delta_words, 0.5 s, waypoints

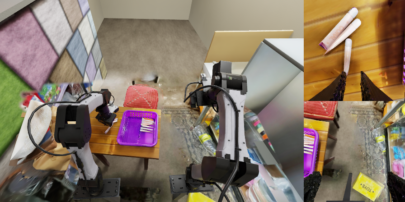R 236 503 413, -2 90 43, 100 1 4, 94. L -257 758 446, 0 100 -4, 95 -1 -32, 23. Camera 810, 1 76 64, 100 -1 0

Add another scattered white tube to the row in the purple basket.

R right 0 L left 9 down 54 away 10 tipaway 2 cw 5 tipright 1 open 1
